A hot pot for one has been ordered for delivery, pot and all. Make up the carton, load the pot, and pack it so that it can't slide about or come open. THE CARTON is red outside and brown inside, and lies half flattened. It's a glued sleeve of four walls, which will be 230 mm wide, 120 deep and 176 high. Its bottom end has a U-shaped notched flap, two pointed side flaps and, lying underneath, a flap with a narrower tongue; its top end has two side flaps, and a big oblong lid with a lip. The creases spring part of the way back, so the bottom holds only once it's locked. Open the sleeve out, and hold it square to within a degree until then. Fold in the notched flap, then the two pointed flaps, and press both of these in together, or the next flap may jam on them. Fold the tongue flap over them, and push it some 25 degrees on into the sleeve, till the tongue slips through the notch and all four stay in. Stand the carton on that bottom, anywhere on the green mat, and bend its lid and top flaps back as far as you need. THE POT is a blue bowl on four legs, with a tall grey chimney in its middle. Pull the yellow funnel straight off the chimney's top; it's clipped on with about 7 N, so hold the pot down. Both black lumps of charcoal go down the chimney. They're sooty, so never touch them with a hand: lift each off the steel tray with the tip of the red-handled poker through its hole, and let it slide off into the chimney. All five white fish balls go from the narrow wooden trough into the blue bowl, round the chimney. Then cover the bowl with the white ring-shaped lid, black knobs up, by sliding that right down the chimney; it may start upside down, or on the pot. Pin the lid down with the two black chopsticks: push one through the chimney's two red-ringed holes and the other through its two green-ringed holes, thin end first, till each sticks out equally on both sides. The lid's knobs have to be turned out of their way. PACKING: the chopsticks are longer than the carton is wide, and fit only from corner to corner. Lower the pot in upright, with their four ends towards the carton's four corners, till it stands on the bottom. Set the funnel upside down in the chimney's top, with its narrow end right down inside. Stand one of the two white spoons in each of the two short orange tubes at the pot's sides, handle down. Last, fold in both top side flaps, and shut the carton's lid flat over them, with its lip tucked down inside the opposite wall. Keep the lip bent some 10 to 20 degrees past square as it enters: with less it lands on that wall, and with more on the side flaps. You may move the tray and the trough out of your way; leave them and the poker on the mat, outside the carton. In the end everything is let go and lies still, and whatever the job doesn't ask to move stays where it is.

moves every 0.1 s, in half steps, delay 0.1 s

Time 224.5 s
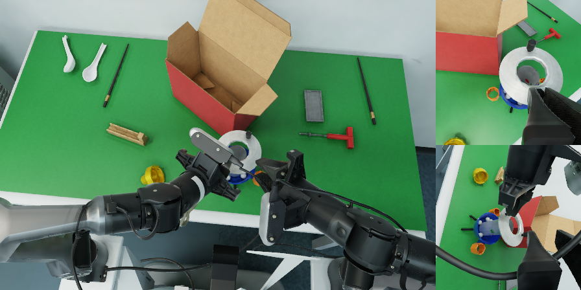C568 R522651294442551564501422562029 L507670304547568556578497438013

R533544507476540519500 L497494503
R533544509476540519500 L497496503
R531544508478540519500 L497496505
R531542508478542519500 L497496505
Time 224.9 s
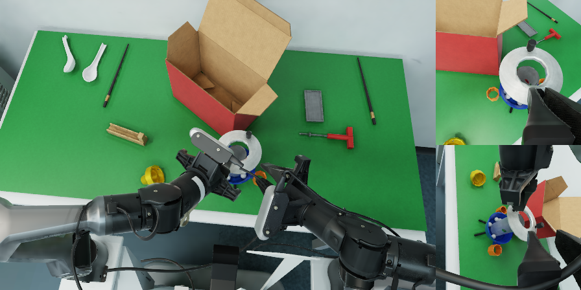C568 R524656294447553566523434571029 L508670304547568556578497438013

R531542508480542520500 L495496505
R531540508480542520500 L495496505
R531540508481542518500 L497494505
R529542508481542518500 L497496503
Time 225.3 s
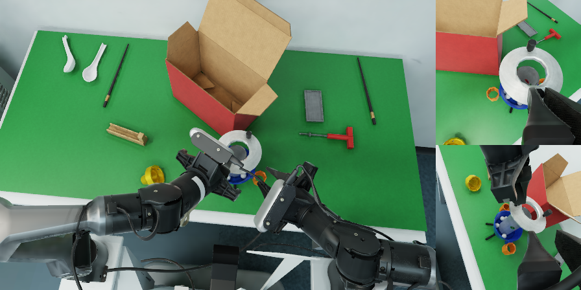C568 R526661293451554569544447573029 L508670304547568556578497438013

R529544508483542516500 L495496505
R529544508485544517500 L495496505
R529542508485544517500 L495496505
R531538508485544519500 L495496503
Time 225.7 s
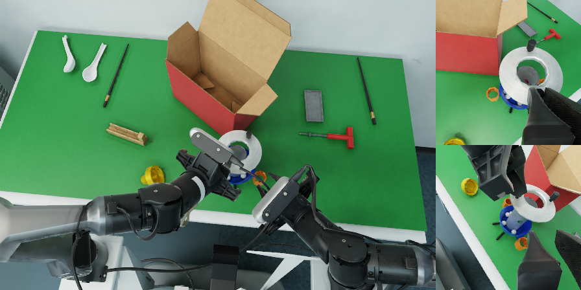C568 R527668293457558570566467567029 L508670304547568556578497438013

R531536508485544519500 L495496505
R529536508487542517500 L497496503
R527526509494532509500 L497496503
R527524509496528507500 L498496501
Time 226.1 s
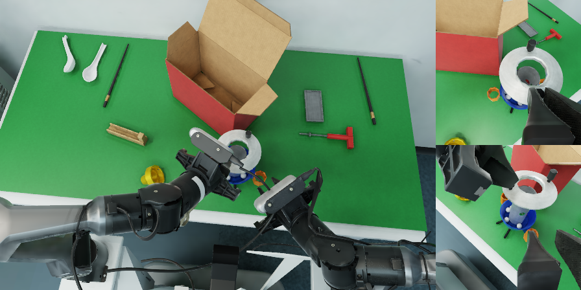C568 R528673292463561570582485555029 L507670304547568557579498438013

R526522511497528505500 L497496503
R526522511497528505500 L497496503
R524514511499522502500 L498496501
R525514509501520502500 L498496501
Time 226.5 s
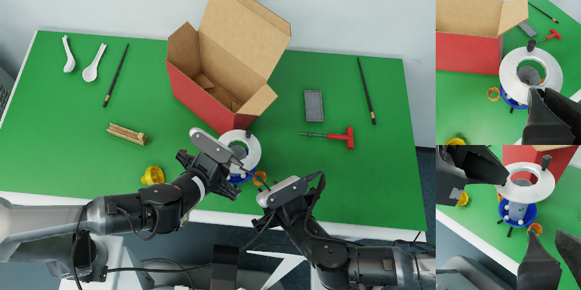C568 R529676292467563570589495546029 L507670304547568557579498438013

R527516509499522502500 L497496503
R527520509499524504500 L497496503
R526518511499524502500 L498496501
R524512511502518499500 L498496501
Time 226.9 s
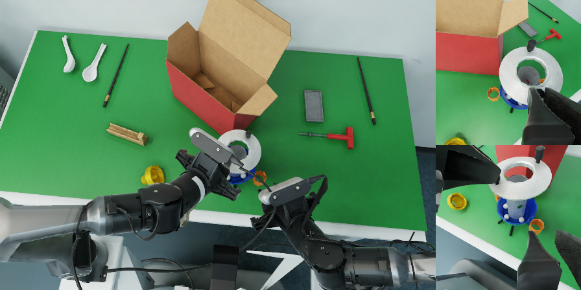C568 R530679291469564570592503538029 L507670304547568557579498438013

R524506512505512495500 L498496501
R524502512506508491500 L497496503
R524502512507506489500 L497496503
R524500512509506490500 L498496501
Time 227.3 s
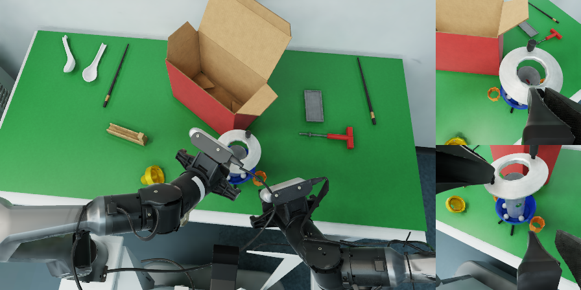C568 R530680291470565570594506534029 L507670304546568557579498438013

R522500512509506490500 L499496502
R522500512507506489500 L499496502
R524500512507506489500 L499496502
R522500512509506490500
R522500512509506490500
R522500512506506491500
R522500512506506491500
R522500512506506491500
R522500512506506491500
